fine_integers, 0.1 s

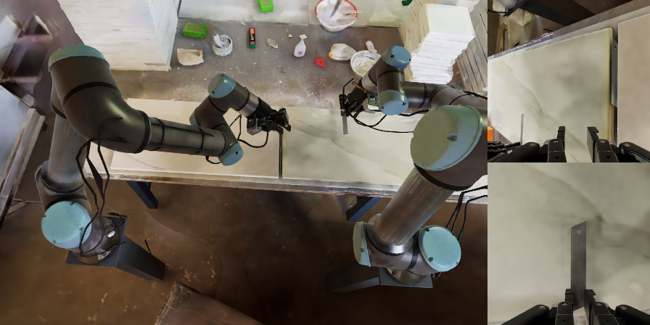R 517 -335 57, 4 20 -98, -2 98 20, 17. L 407 -101 93, 0 -70 -71, 0 71 -70, 28. Camera -198 11 1064, 43 2 -90, 6 -100 1
51705,-33531,5678,-173,30866,3152,1690,40669,-10112,9330,-46,-29040,11957,2843

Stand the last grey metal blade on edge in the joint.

49102,-22737,5773,11,30054,7490,17,40667,-10106,9329,-45,-29040,11940,2821
